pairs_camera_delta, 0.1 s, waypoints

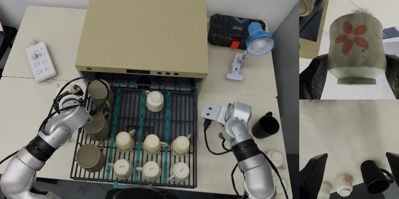R 256 87 838, 6 28 96, 35 -90 24, 76. L -264 -18 785, -41 -33 85, -79 60 -15, 63. Camera 958, 0 -40 -92

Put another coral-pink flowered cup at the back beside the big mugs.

R: position x=+36 y=+20 z=+6 rotation rx=-1.4 ry=+3.7 rz=-2.4 grip=+1 | L: position x=+46 y=-14 z=-13 rotation rx=+1.8 ry=+0.4 rz=-0.4 grip=-18
